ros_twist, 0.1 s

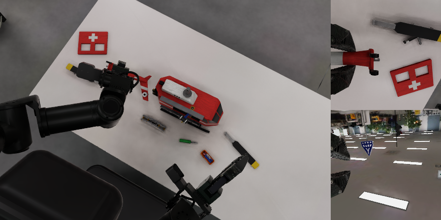R 373 -268 276, 87 -31 39, -38 8 92, 21. L 479 253 56, 38 34 -86, 88 15 45, 24. Camera 168 -121 1179, 23 13 -97, 49 -87 0

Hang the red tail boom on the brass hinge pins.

right_twist: {linear: {x: 0.000, y: 0.000, z: 0.000}, angular: {x: 0.00, y: 0.00, z: 0.00}}
right_gripper: {position: 0.022}
left_twist: {linear: {x: -0.030, y: 0.001, z: 0.037}, angular: {x: 0.30, y: -0.01, z: -0.50}}
left_gripper: {position: 0.000}
